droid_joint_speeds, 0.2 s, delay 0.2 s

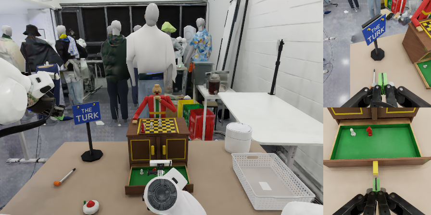R joints -22 -58 100 -150 47 166 43, 316 -11 48, 72 3 -69, 3 -100 0, 1. L joints 3 -55 -5 -158 -20 149 22, 436 378 331, 71 -13 -69, -18 -98 0, 0. Camera -309 -22 623, 94 0 -33, 0 -100 -1

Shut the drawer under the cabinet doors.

[-0.31, 0.12, 0.09, 0.10, -0.01, 0.16, -0.16, 0.99, 0.00, 0.00, 0.00, 0.00, 0.00, 0.00, 0.00, 1.00]
